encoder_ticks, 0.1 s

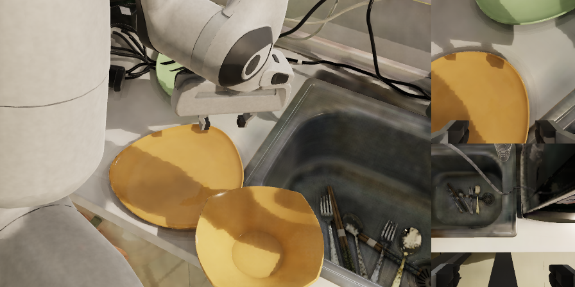R joints -1 -43 -1 -156 0 116 44, 330 -260 354, 5 1 -100, -2 -100 -1, 78. L joints -15 15 19 -143 9 151 -4, 446 298 93, -11 15 -98, 70 -69 -18, 57. Camera -117 7 733, 59 32 -74, 49 -87 1
2038,1556,2038,274,2049,3366,2554,78,1876,2216,2265,419,2145,3765,1999,57

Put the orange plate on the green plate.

2038,1556,2038,274,2049,3366,2554,78,1877,2237,2243,428,2110,3768,2000,59
